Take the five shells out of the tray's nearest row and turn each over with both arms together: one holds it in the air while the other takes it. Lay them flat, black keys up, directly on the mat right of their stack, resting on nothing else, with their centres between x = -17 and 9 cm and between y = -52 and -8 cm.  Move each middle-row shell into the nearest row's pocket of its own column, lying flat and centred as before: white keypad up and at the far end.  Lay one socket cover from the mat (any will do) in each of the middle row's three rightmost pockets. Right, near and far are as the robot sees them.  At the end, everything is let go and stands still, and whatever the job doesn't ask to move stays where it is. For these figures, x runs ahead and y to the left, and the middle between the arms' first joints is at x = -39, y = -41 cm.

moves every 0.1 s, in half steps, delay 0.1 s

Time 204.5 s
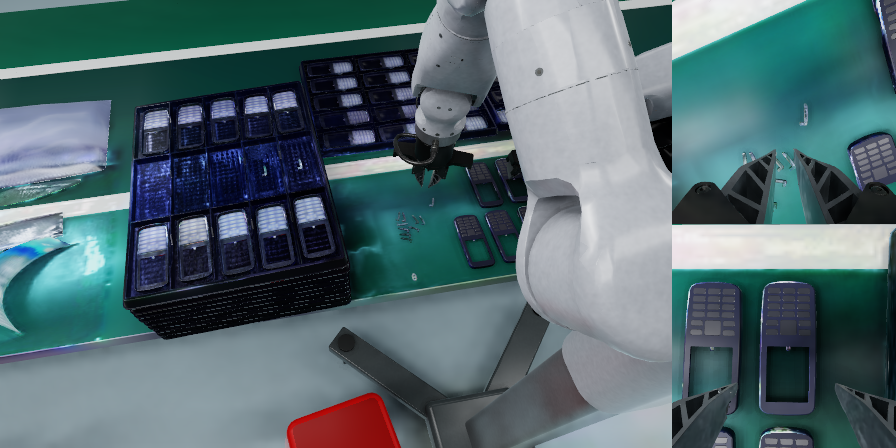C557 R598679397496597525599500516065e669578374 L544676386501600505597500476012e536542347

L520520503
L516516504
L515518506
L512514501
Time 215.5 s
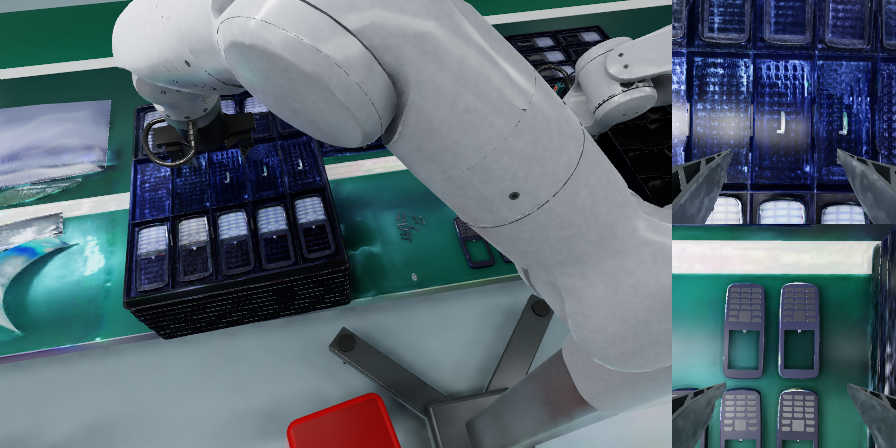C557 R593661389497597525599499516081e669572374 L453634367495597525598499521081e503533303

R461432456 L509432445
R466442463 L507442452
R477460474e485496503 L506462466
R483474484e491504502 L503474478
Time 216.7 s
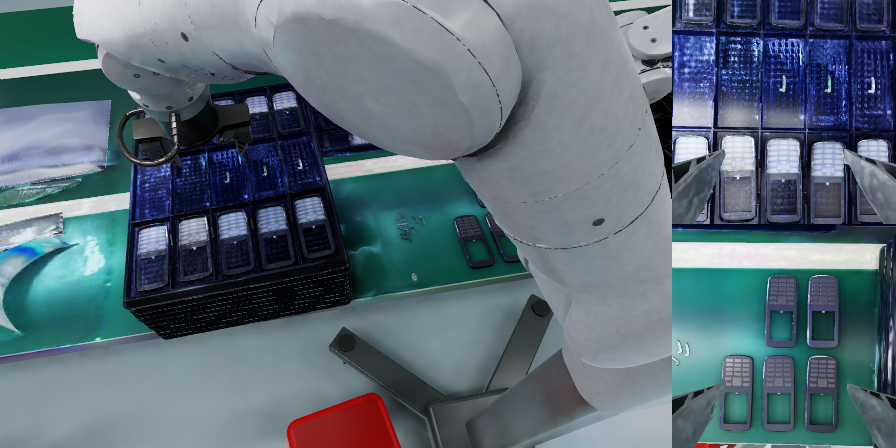C557 R585648380496596526599500517081e664568375 L454621356495597525598500521082e509525293

hold
hold
hold
hold
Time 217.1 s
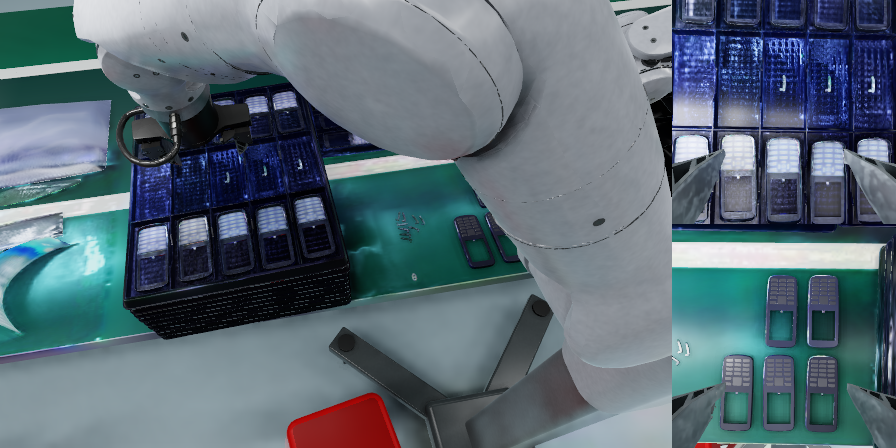C557 R585648380496596526599500517081e664568375 L454621356495597525598500521082e509524293

hold
hold
hold
hold
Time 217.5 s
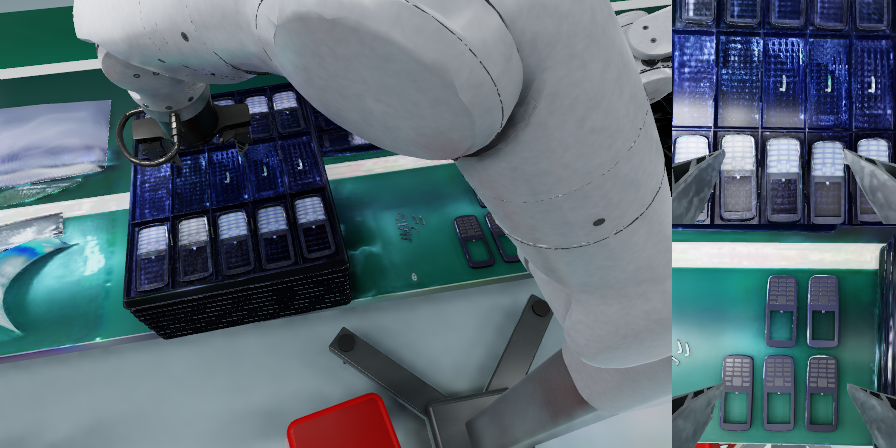C557 R585648380496596526599500517081e664568375 L454621356495597525598500521082e509524293

done
